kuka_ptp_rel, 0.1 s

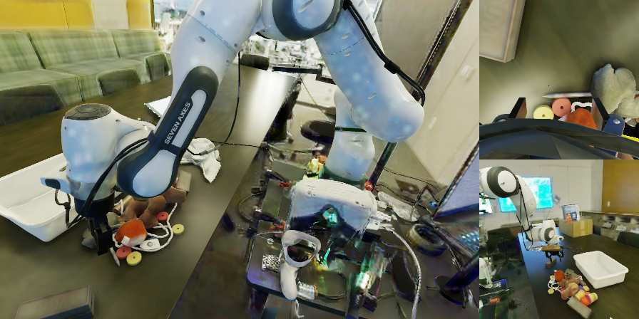R joints 25 43 7 -105 -15 155 -13, 561 362 107, 11 5 -99, 84 -55 7, 75. Camera 181 650 622, 17 -84 -52, -95 -28 14

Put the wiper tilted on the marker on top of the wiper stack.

PTP_REL {A1 -1.41, A2 -1.04, A3 0.00, A4 -2.42, A5 -0.86, A6 1.97, A7 -2.12}
GRIP(75.6)
